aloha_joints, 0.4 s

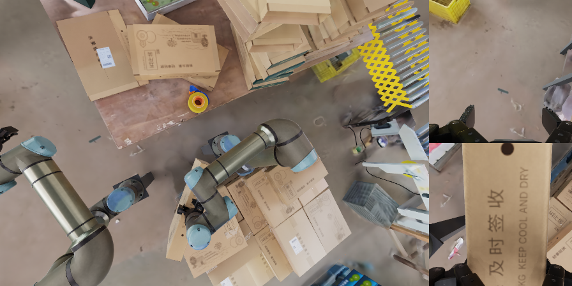R joints 189 -104 103 -90 -90 -33, -189 34 615, 0 0 -100, -74 -68 0, 72. L joints 100 -104 109 -114 -84 -195, 433 568 630, 31 16 -94, 44 -90 0, 86. Camera 79 -13 1509, -3 -22 -97, -43 -88 21
[1.744, -1.817, 1.895, -1.987, -1.469, -3.397, 0.99, 3.296, -1.822, 1.806, -1.567, -1.579, -0.579, 0.83]

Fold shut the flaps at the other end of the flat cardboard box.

[1.744, -1.817, 1.895, -1.987, -1.469, -3.397, 0.99, 3.570, -1.641, 1.763, -1.699, -1.586, -0.096, 0.58]
